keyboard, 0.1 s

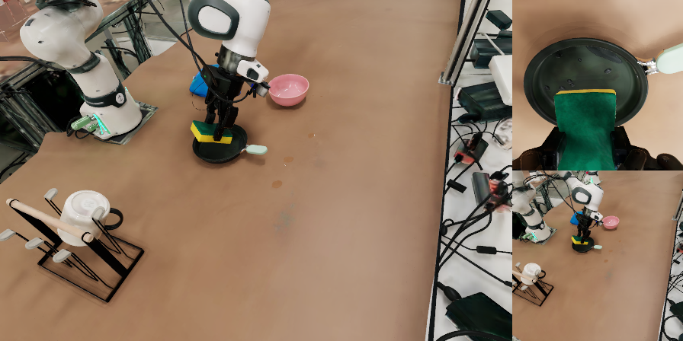R -192 562 654, -46 85 -25, 48 0 -88, 47. Camera 641, -9 75 66, 99 12 0

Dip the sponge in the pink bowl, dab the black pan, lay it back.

> f3 x39
